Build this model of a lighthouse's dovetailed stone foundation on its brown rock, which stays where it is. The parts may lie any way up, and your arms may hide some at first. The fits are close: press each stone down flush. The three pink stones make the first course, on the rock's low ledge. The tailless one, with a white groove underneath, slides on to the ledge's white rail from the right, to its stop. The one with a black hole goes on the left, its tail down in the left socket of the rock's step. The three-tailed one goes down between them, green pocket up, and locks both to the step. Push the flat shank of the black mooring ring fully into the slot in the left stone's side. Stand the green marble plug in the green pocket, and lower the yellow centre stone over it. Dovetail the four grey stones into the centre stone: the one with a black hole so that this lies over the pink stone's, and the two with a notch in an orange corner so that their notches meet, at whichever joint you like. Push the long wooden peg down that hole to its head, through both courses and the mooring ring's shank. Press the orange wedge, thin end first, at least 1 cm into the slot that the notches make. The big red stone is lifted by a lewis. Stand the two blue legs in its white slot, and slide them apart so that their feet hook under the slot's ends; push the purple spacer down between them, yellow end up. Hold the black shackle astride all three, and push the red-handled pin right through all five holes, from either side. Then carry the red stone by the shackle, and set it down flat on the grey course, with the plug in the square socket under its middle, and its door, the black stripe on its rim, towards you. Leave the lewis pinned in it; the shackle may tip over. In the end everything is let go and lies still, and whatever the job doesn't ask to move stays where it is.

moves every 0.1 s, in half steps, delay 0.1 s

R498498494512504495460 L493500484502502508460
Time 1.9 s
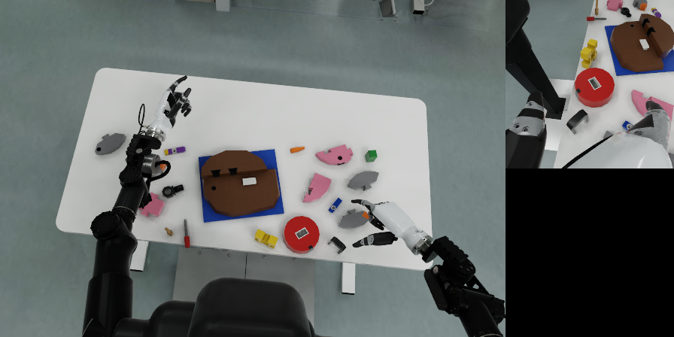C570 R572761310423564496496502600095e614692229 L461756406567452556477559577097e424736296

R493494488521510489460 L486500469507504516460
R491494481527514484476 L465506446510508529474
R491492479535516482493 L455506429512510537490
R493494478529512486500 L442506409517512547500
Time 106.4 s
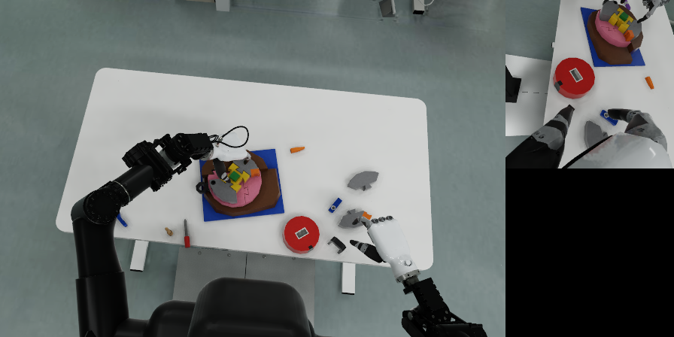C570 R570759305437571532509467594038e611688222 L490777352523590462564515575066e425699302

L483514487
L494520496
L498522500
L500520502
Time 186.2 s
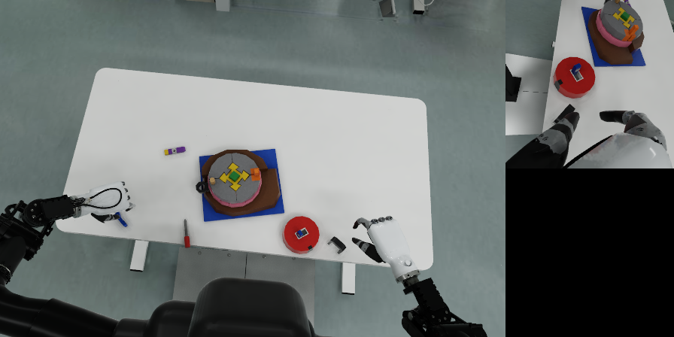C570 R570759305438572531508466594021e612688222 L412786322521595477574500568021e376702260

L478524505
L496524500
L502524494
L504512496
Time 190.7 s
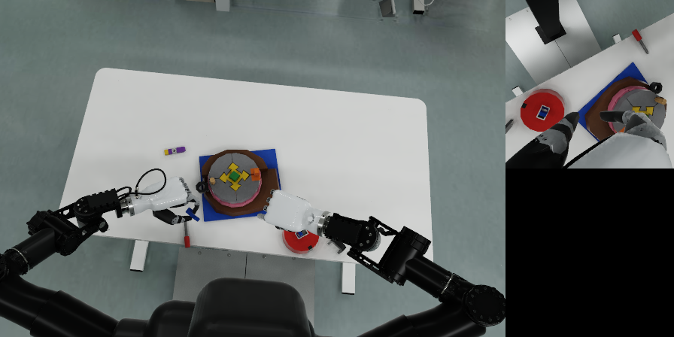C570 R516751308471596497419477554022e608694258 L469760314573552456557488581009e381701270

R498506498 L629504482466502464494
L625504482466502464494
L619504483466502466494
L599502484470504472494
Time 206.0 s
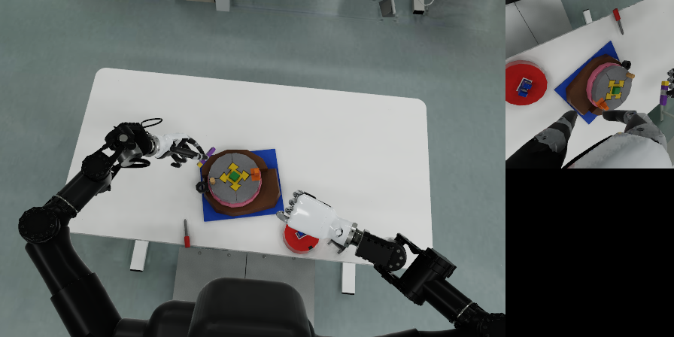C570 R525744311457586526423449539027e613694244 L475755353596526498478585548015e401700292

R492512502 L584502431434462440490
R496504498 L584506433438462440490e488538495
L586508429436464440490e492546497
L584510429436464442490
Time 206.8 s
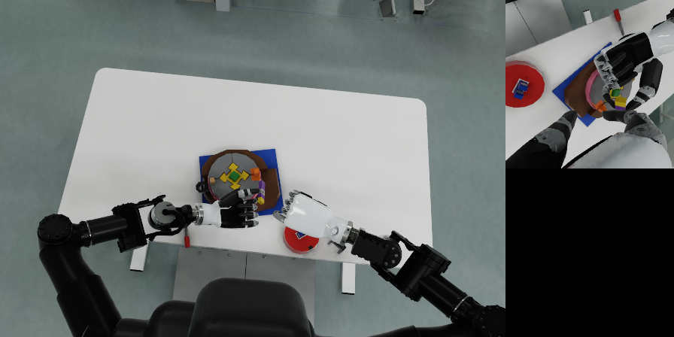C570 R524746312456586526422450538027e612695247 L511753327573467560558576471015e400722290

L544502463470484470490
L534500472477488477490
L525498480483492485490
L519498485487494489490
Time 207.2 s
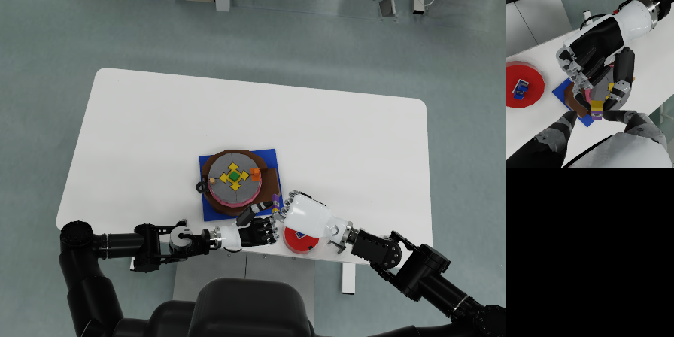C570 R524746312456586525422450538027e612695247 L519754320559468574575556465014e405735289

L510496493494496492490
L502498498
hold
hold
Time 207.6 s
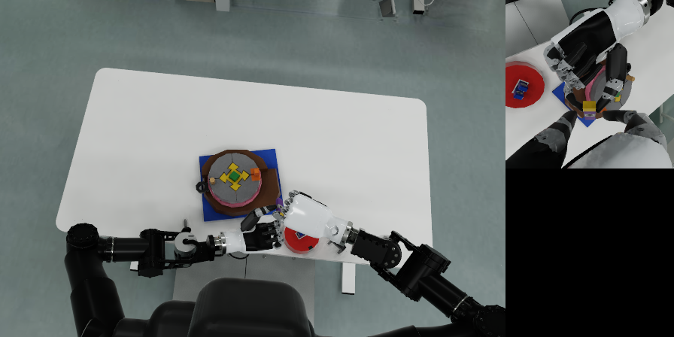C570 R524746312456586525422450538027e612695247 L521754318556469577578552464014e407738289

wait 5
R496510502502500500500
R492520506504500502500
R490526505
R490526505
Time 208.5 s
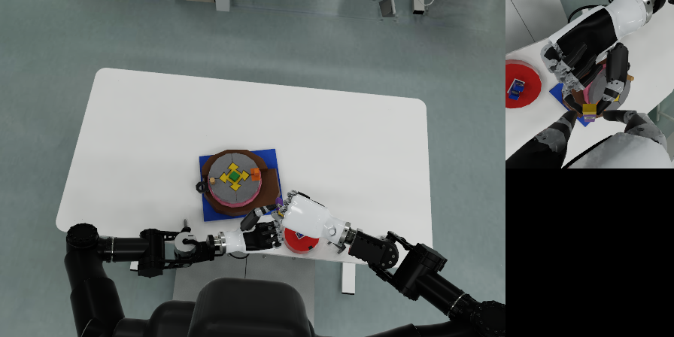C570 R523747312456585527423448536027e612696249 L521754319556469577578551464014e407738288

R490520505
R492516504
R498510502
R500504500
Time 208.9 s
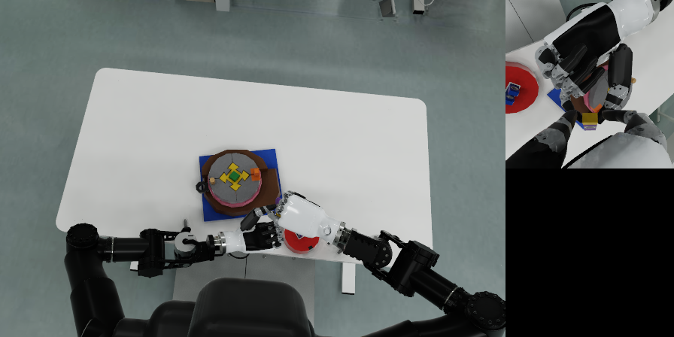C570 R521751313455585527423448537027e611698252 L521754319556469577578551464014e407738288

hold
hold
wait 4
R502502502500500500471
R502500502500500500471
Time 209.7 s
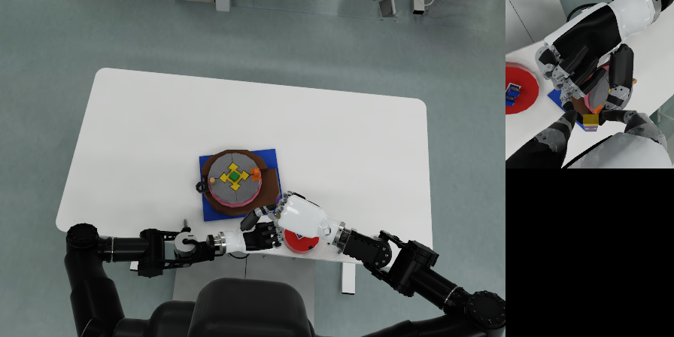C570 R521752313456585527423448537020e611698252 L521754319556469577578551464014e407738288

R500500500500500500490
R500500500500500500490
R500500500500500500490
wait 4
L500500500500500500515
L500500500500500500515
L500500500500500500511
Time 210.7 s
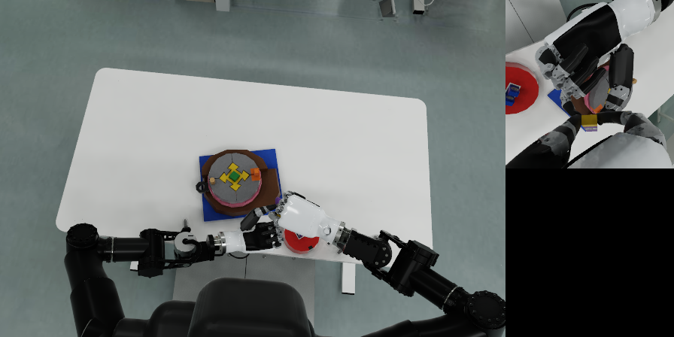C570 R521752313455585527423448537014e611698252 L521754319556469577578551464017e407738288

hold
hold
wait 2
L491504487
L480510475
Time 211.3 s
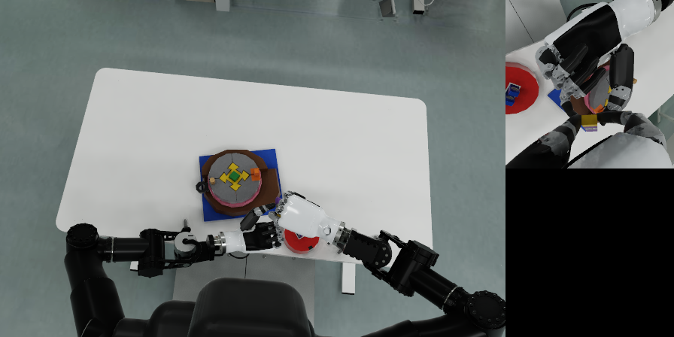C570 R521752313456585527423448537014e611698252 L521754319556469577578551464021e407738288

L460516472517504515500
L442514478536506528500
R510508499486504503490 L424508495557508541500
R520514497472510508490 L416504503569510550500
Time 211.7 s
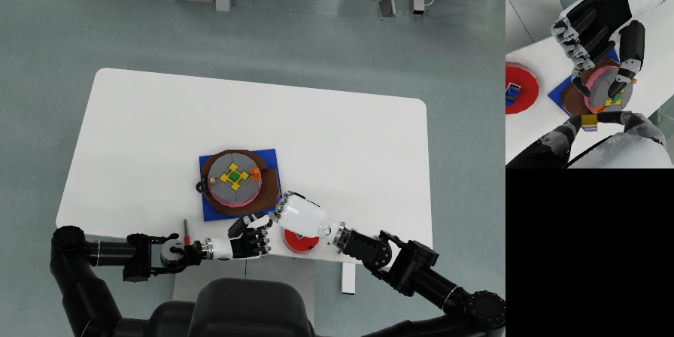C570 R521752313456585527423448537014e611698252 L514755313561464570572563470021e400734286

R538526496453518511490 L409500512573510554500
R550534493435524514490 L406498510574510556500
R558540494425528515490 L402498510574510558500
R562544492417530517490 L402496510572510558500
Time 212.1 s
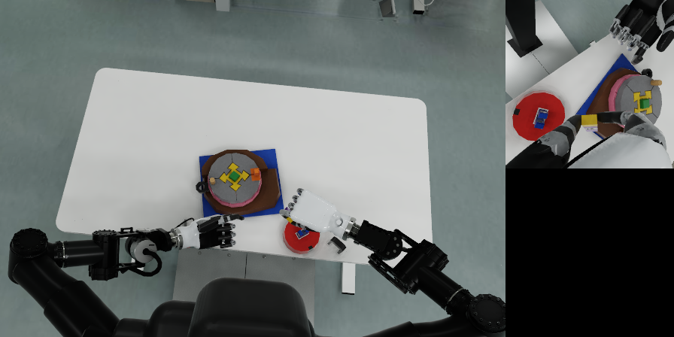C570 R529757311448585496435463567014e612697251 L494756313584462538536592514021e387714279

R556538493429526516490 L400498510572510558500
R544532495443520514490 L400496508572510556500
R528534496462514508490 L398496508572510558500
R516538499478508503490 L396498508570510558500
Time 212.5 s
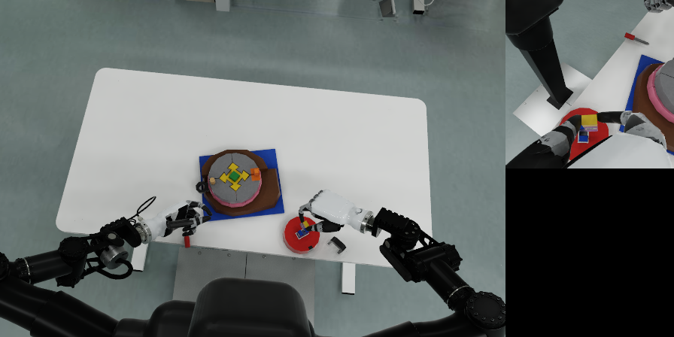C570 R539765310436570468451495587014e612699251 L474756313598487514502579561021e379700265

R506532496488502503490 L392498509570510558500
R500526498e500522504 L388498509568510560500
R498514498e502518498 L384498507566512560500
R502514494 L380500507566514560500
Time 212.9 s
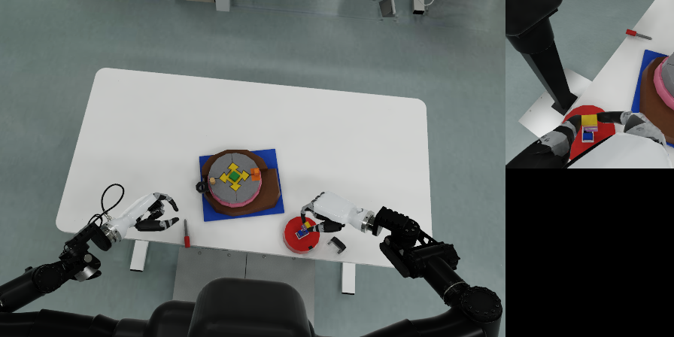C570 R540769311434567465453499588014e611702253 L456756314597522505486540591021e375693249

R502504498 L380504507560514556500
L384508505554514555500
L404508502543512543500
L424508501532510534500
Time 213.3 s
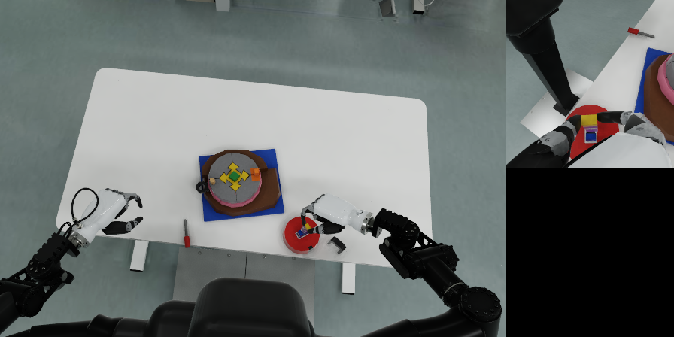C570 R540771310434566465453501588014e611703253 L430757315579560513496484599021e377689233

L444508502522508527500
L456506501515504519500
L468504500513504513500
L476504500509504511500
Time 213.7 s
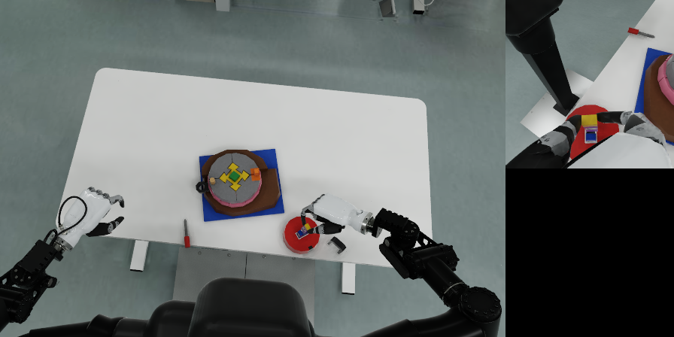C570 R540771310434566465453501588014e611703253 L420757316569570519505470595021e377688231

L486502501504502506500
L494500500
hold
hold
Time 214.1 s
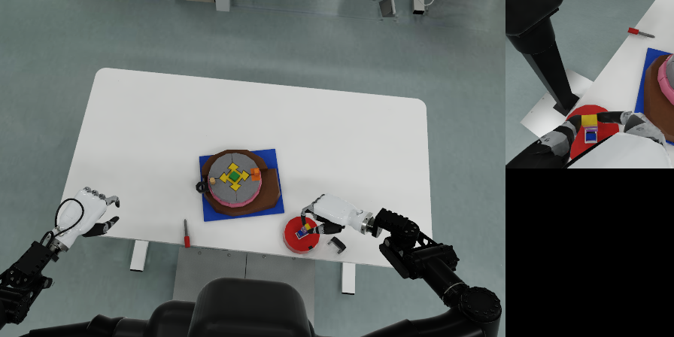C570 R540771310434566465453501588014e611703253 L417758316566572520509466594021e377687231

hold
R498506500498498496490
R498512502496494492490
R496512504498496496490
R496512502
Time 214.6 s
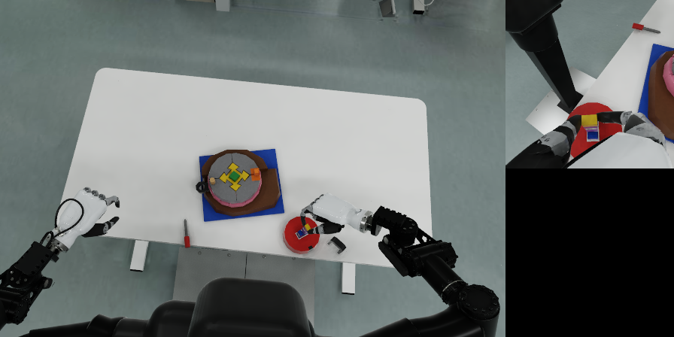C570 R540772310437568462452504587014e611703254 L417758316566572520508466594021e377687231

R498514498
R498514498
R498508500
hold
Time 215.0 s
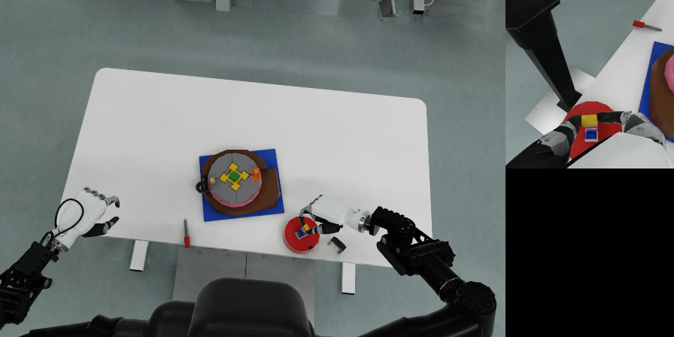C570 R540774310437568462451504587014e611704256 L417758316566572520508466594021e377687231

hold
hold
R500510498
R500518498
R500522498
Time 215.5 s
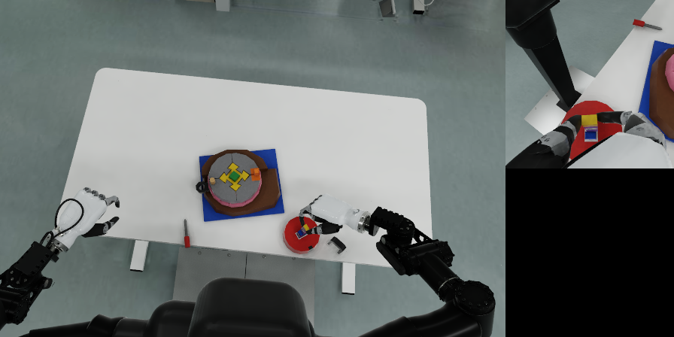C570 R540776310437568462451504587014e610705256 L417758316566572520508466594021e377687231

R498522500500502500490
R498522500
R500522498
R500522498500502500490
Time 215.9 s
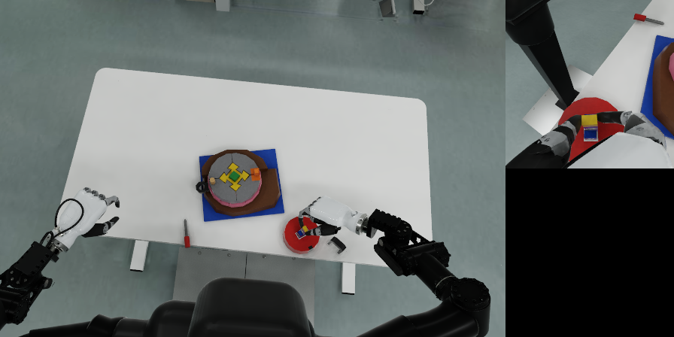C570 R540780310436568463452503588014e610707257 L417758316566572520508466594021e377687231

R500526498
R500500500500500500490
R500500500
R498492504
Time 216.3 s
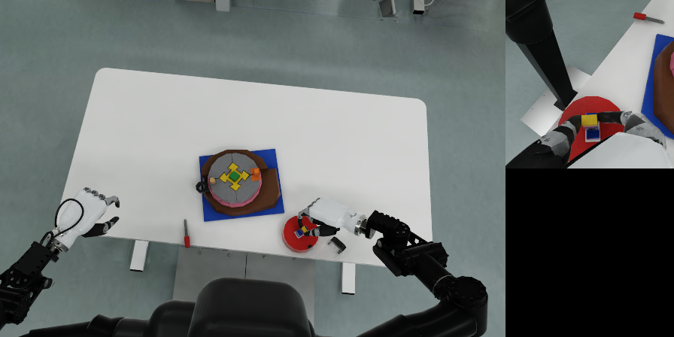C570 R540781310436567463452502588014e610708258 L417758316566572520508466594021e377687231

hold
hold
R500498502502500500523
R500498502502500500523
R500500502500500500514
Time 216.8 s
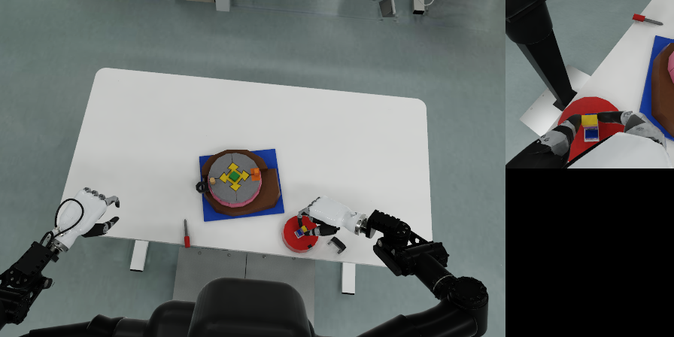C570 R540780310436567464452502588021e610708258 L417758316566572520508466594021e377687231

hold
hold
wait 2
R502486496502500500500
R506472494
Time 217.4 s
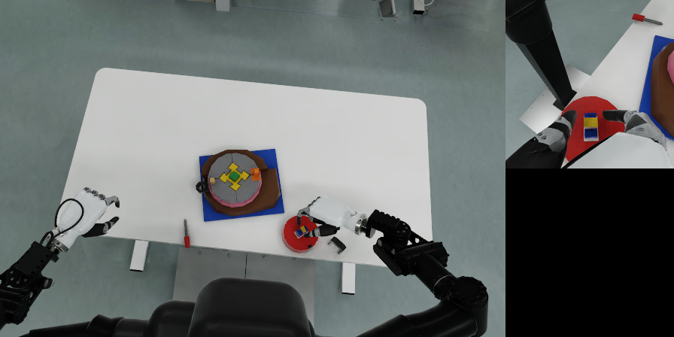C570 R539780310436567464452502588028e610707257 L417758316566572520508466594021e377687231

R521478487510500497500
R533490478516500493500
R527510480510500495500
R515522491
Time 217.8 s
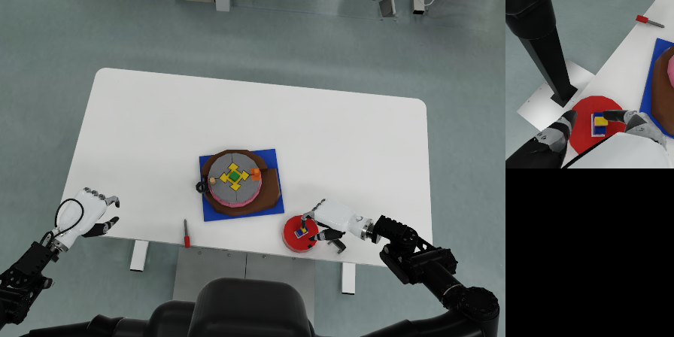C570 R543777307438571468451496587028e612704253 L417758316566572520508466594021e377687231

R506526494
R500524496
R500522496
R500520496
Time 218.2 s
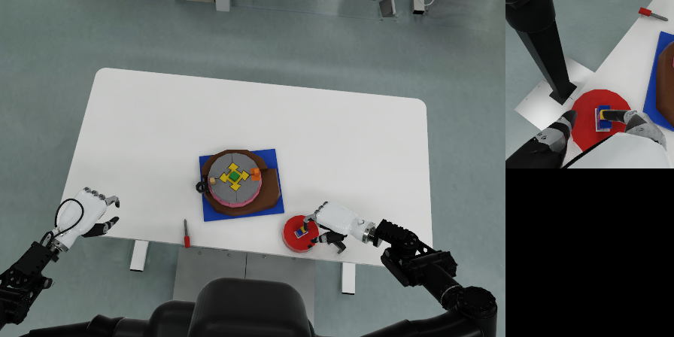C570 R544780307438572469451495587028e612706253 L417758316566572520508466594021e377687231

R500512498
R500506498
R502506496
R502506496
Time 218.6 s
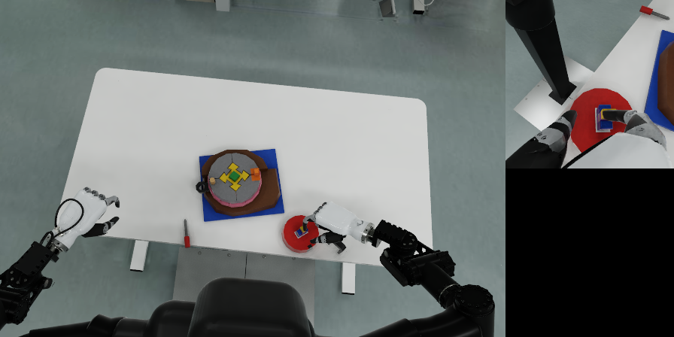C570 R544782307437572469451495587028e611706254 L417758316566572520508466594021e377687231

R502506496
R502506496
R502506496
R502506496
R502506496
R502506496
R502506496
R502506496
R502506496
R502488496 L504506500489494491500
R502470496 L510512497479490483500
R524448500508516500500 L520520493464486472500
R544436501516530499500 L526524494453480461500
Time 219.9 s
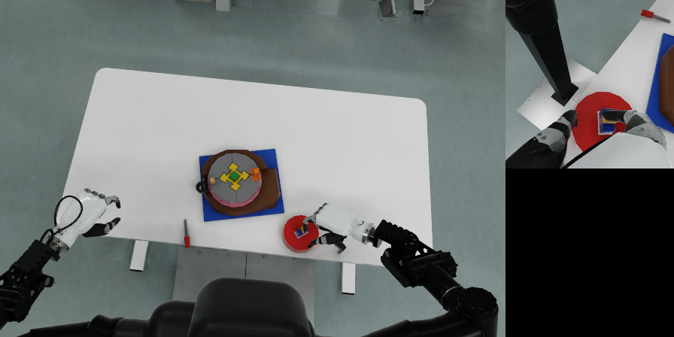C570 R544780306438571468451496587028e612705252 L418759315570570518502473596021e377688231

R574436495524546500500 L537528490443474451500
R592438494530558500500 L545530485436470444500
R589456488524554499500 L553526479434470442500
R573462487520544499500 L557526474430472444500
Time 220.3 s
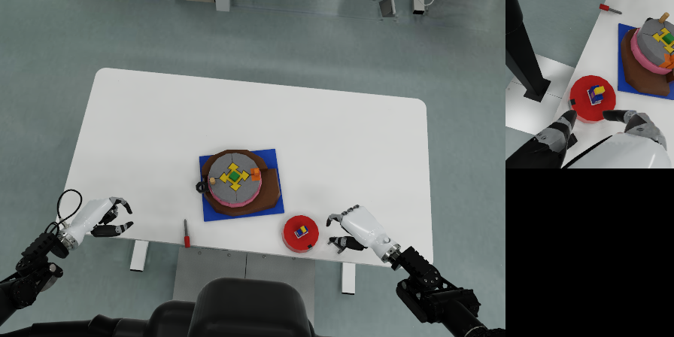C570 R558766306432574505483478596028e614694233 L426765313591541510478525594021e376689237

R552472491514532501500 L562522472430472444500
R540480494510524501500 L566520470432472442500
R528484496508518500500 L566516470432470442500
R522488497506514500500 L563514474432468442500
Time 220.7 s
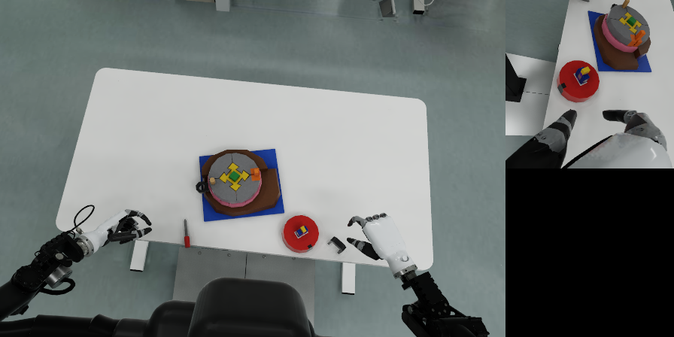C570 R568760306436571528505468594028e612689224 L438769308597506521482577562021e375692245

R512494497504508500500 L557510480434466442500
R501482510508502500500 L553508485434464444500
R497480514508498500500 L552504491434464444500
R500492504 L548502493434462444500
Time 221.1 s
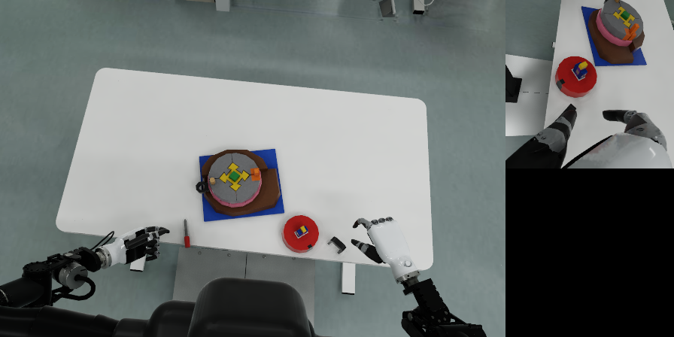C570 R570760305437571531509466594028e612688221 L449770306584483552510598516021e375696253

R502498500 L542504495436460446500
R500498500 L538506496436458446500
L530514494435454448500
L524520495435454450500
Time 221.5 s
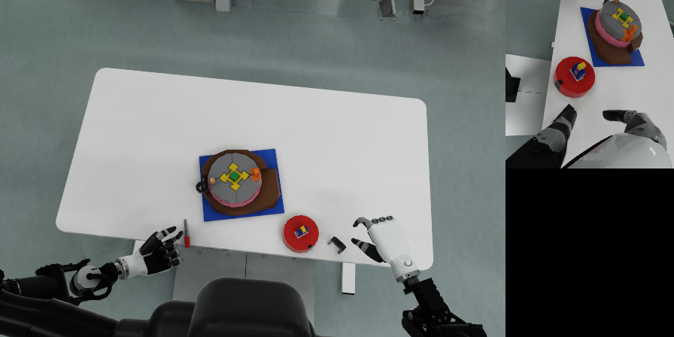C570 R570759305437571532509466594028e612688221 L455771307557485580546588484022e376701259

L518528495435452450500
L512532495437450452500
L509536489437448454500
L509540485435448456500
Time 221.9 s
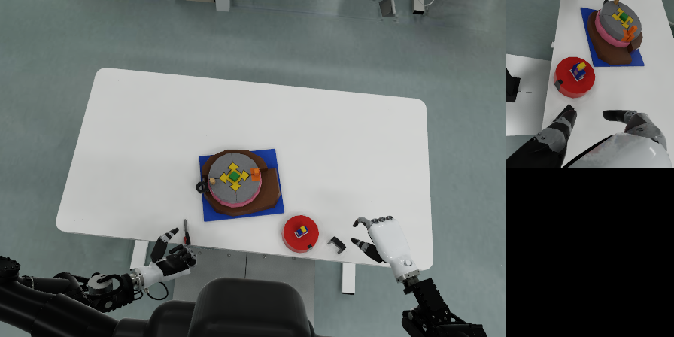C570 R570759305437571532509466594028e612688221 L457778307516520597584548476022e378710265

L511544477437450458500
L510544473441450460500
L510540471452460467500
L510532473462468474500
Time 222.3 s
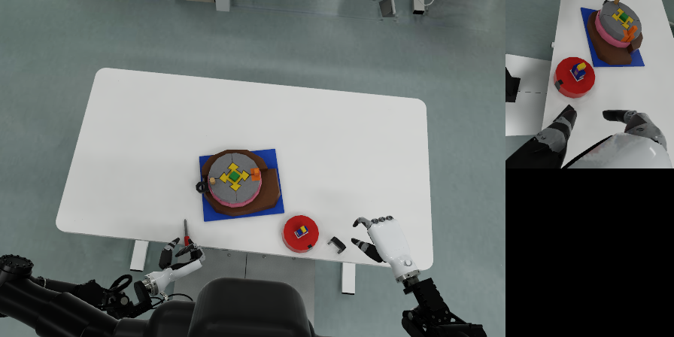C570 R570759305437571532509466594028e612688221 L457787304494557582599516495022e379718267

Re501508490 L507524480471476482500
Re501508490 L507516484479482487500
R499476518510500499500 L505512490485488491500e494520474
R500498504 L505508492487490491500e492518468
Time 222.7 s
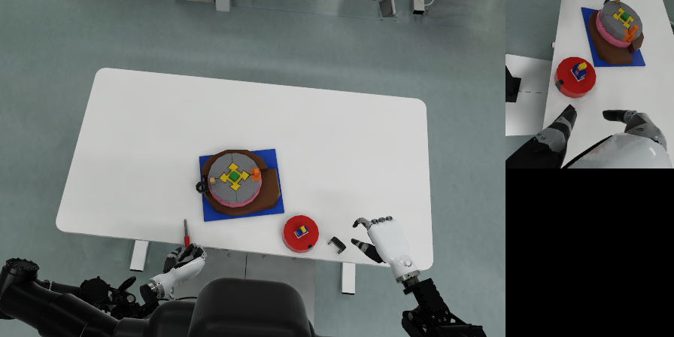C570 R570759305437571532509465593028e612689220 L458793299490576565599503513022e380724265

R502508496 L498508492492494497500
L498502496
hold
hold
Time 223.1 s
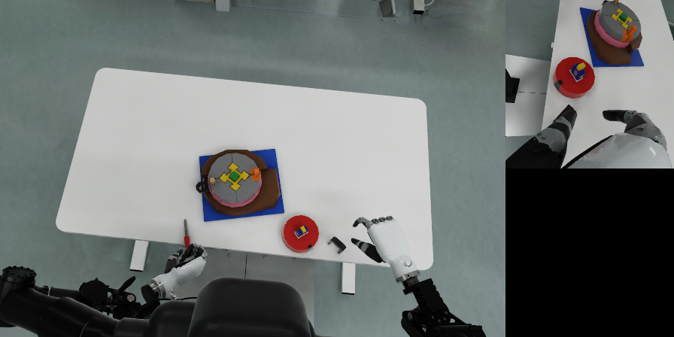C570 R570759305437571532509465593028e612689220 L458794298489579561599501516022e379726262

hold
hold
L499508510
L497516520
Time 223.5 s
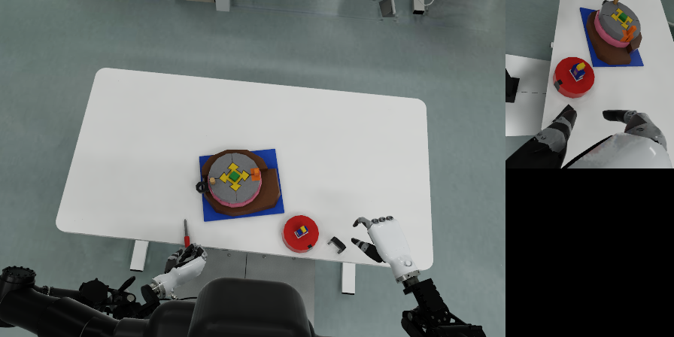C570 R570759305437571532509465593028e612689220 L458795298490579561599501516022e379726262

L497520522
L499518520e501518482
L499516514e499520476
L494520504
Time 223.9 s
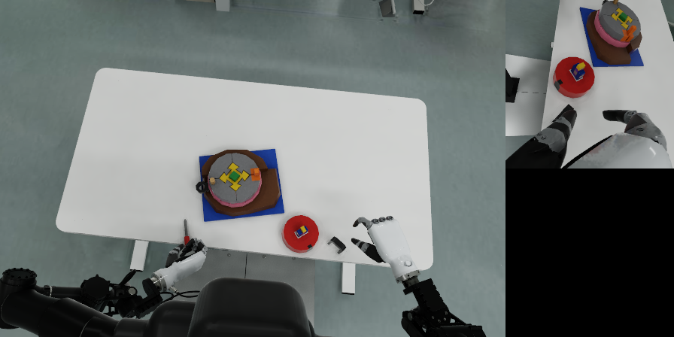C570 R570759305437571532509465593028e612689220 L458797302490578562599500515022e379728261

L498510502
hold
hold
hold
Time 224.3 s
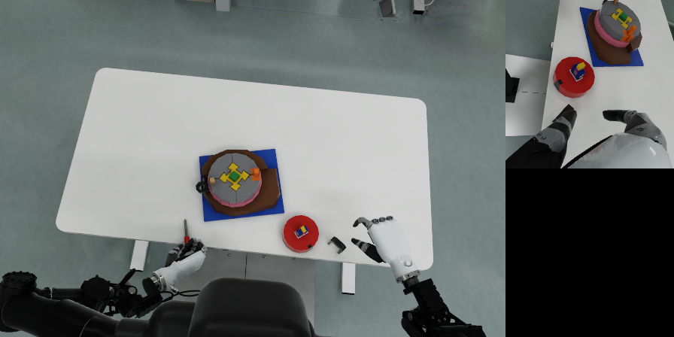C570 R570759305437571532509465593028e612689220 L458800303489579561599501516022e379729260

L500500502500498498476
L500500502500498498476
L500500500500500500490
L500500500500500500490
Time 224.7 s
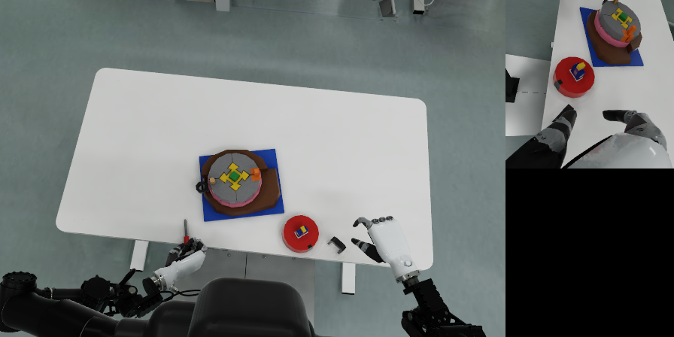C570 R570759305437571532509465593028e612689220 L458800303490579561599500517013e379729259

L500500500500500500490
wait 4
L500482500
L500464500
L526456498502514494490
L554458495499528488490e494486494
L586466493499542478490e502502504
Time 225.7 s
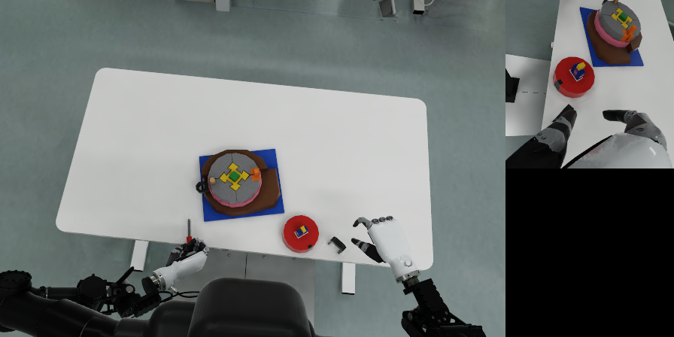C570 R570759305437571532509465593028e612689220 L462793302497579561600497509013e379726260

L605476485496552472490
L616478491498558470490
L620474495500560470490
L618476493498556470490e556556559
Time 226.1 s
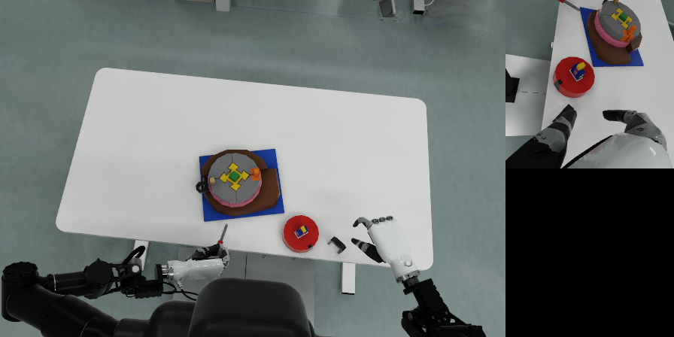C570 R570759305437571532509465593028e612689220 L484789298536578551593477470013e383730266

L618476493498554470490e572558562
L598480492499544476490
L582482495499536480490
L560488496499528484490
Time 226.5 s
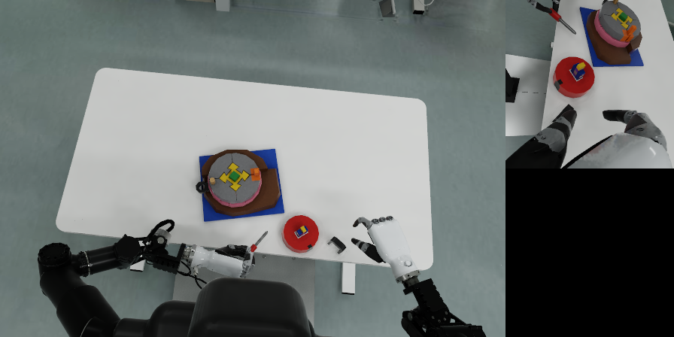C570 R570759305437571532509465593028e612689220 L505785296565570531571461441013e395739278

L546490497499520488490e549496545
L534492498500514492490e539478548
L524494499502512496490
L514496499502506498490
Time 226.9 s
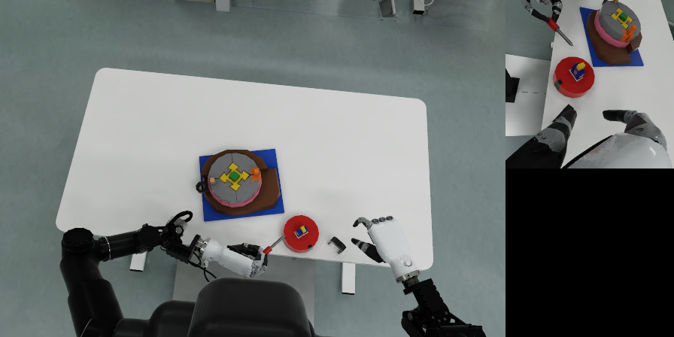C570 R570759305437571532509465593028e612689220 L513783295574565521559455433013e405739286

L506498500
hold
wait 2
Re501514480
Re499534458
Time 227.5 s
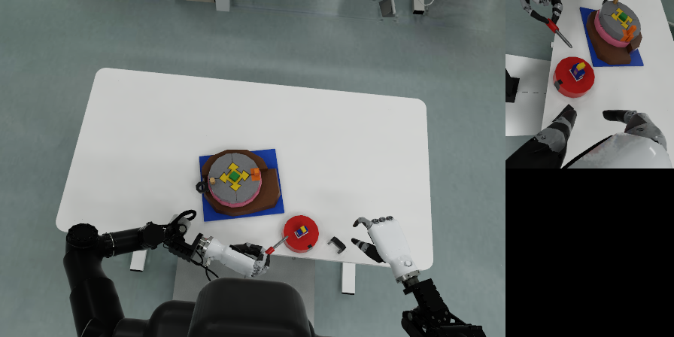C570 R570761303437572531510468594028e612690219 L514783295574564520557455431013e407738288

R496468524512498499500e497548448
R497474520510498499500e495558446
R499490508e491564444
R498506496e487572445
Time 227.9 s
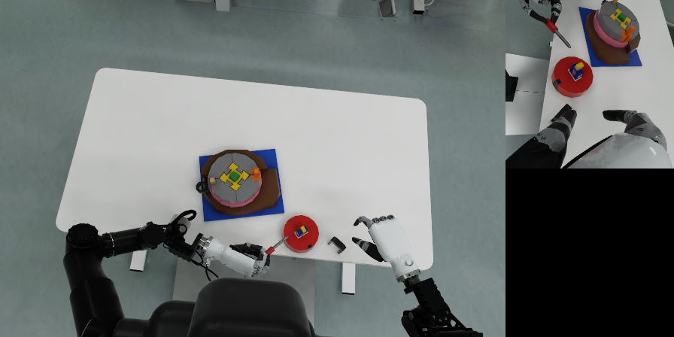C570 R570757306438571533509464593028e611697211 L515783295574564520557455431013e407738288

R494516492494500502500e483580447
R492510497e479588451
R490506501e475592455
R492506500e476584465
